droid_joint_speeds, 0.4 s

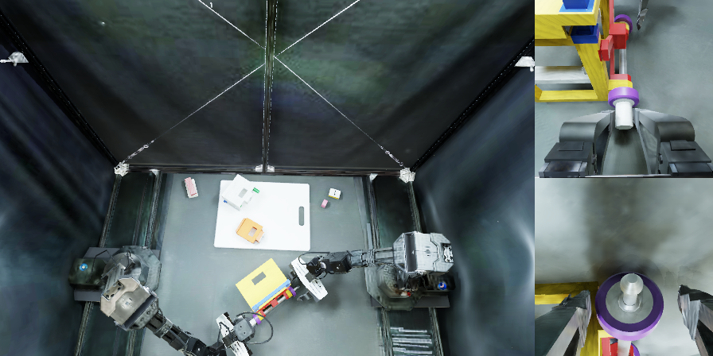R joints -6 5 46 51 25 95, -45 -111 23, -30 37 -88, -80 -61 2, 49. L joints -39 29 19 68 51 -126, -151 34 21, 45 -61 -65, -81 -59 0, 19. Camera -177 10 1254, 42 -2 -91, 2 -100 3

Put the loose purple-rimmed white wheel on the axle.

[-0.08, -0.18, 0.02, -0.18, 0.13, 0.16, 0.22, -0.01, 0.00, 0.00, 0.00, 0.00, -0.01, 1.00]
